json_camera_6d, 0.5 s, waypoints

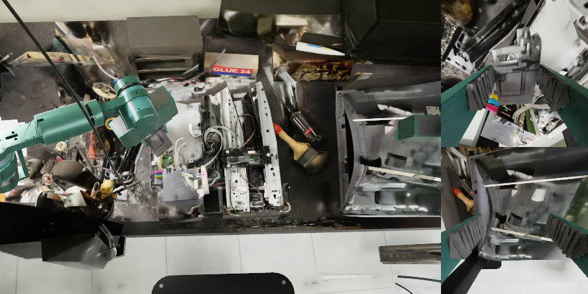R 454 -25 1153, -2 9 100, 100 3 2, 80. L -169 -30 1268, 4 30 95, 79 -59 15, 53. Camera 1331, 0 -34 -94
{"right": {"position": [0.454, -0.025, 1.153], "rotation": [0.032, -0.995, 0.092, 0.999, 0.033, 0.017], "gripper": 0.080}, "left": {"position": [-0.169, -0.030, 1.268], "rotation": [-0.611, -0.746, 0.265, 0.790, -0.594, 0.151], "gripper": 0.053}}

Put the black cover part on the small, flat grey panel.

{"right": {"position": [0.452, -0.024, 1.153], "rotation": [0.032, -0.995, 0.092, 0.999, 0.033, 0.018], "gripper": 0.080}, "left": {"position": [-0.223, -0.023, 1.223], "rotation": [-0.029, -0.946, 0.324, 0.999, -0.041, -0.030], "gripper": 0.013}}
